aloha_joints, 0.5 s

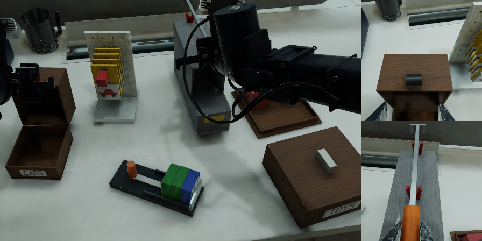R joints 28 109 85 -1 20 10, 525 -86 184, 90 10 -43, 11 -99 0, 15. L joints -4 93 72 -13 6 5, 481 258 183, 80 -15 -58, -18 -98 1, 45. Camera -37 54 602, 67 -10 -73, -14 -99 0
[-0.071, 1.624, 1.262, -0.227, 0.102, 0.084, 0.51, 0.483, 1.907, 1.486, -0.013, 0.357, 0.166, 0.17]

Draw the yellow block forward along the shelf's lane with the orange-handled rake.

[-0.071, 1.624, 1.262, -0.227, 0.102, 0.084, 0.51, 0.681, 1.448, 0.964, 0.010, 0.546, 0.272, 0.00]
